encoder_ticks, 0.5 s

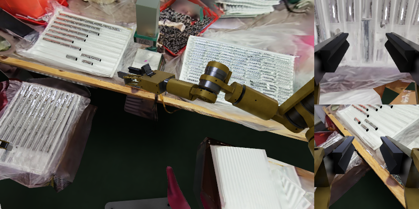R joints -20 67 24 -79 47 47 44, 623 15 171, 58 62 -53, 56 -77 -30, 39. L joints 56 50 -68 -77 -45 101 -9, 430 591 -101, -1 -1 -100, -27 -96 1, 55. Camera 151 -36 915, 40 -7 -91, -8 -100 5
1817,2808,2317,1151,2585,2586,2554,39,2682,2620,1278,1167,1540,3195,1951,55

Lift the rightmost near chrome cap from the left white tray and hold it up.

1817,2808,2317,1151,2585,2586,2554,40,2662,2607,1272,1135,1526,3234,1937,61
